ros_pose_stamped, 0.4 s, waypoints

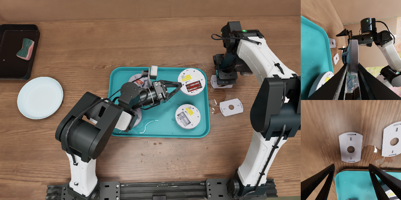R 417 -245 55, -1 0 -100, -100 -1 1, 77. L 345 -64 136, 31 -95 -1, -11 -5 99, 22. Camera 63 35 809, 33 0 -94, -3 -100 -1
right_pose: {position: {x: 0.4172, y: -0.2445, z: 0.0547}, orientation: {x: 0.712, y: -0.703, z: -0.003, w: 0.004}}
right_gripper: {position: 0.0768}
left_pose: {position: {x: 0.3446, y: -0.0635, z: 0.1365}, orientation: {x: 0.707, y: 0.067, z: 0.152, w: 0.687}}
left_gripper: {position: 0.0220}

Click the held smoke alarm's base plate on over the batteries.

right_pose: {position: {x: 0.4150, y: -0.2444, z: 0.0497}, orientation: {x: 0.711, y: -0.703, z: -0.009, w: 0.006}}
right_gripper: {position: 0.0778}
left_pose: {position: {x: 0.3446, y: -0.0635, z: 0.1363}, orientation: {x: 0.707, y: 0.067, z: 0.152, w: 0.687}}
left_gripper: {position: 0.0000}
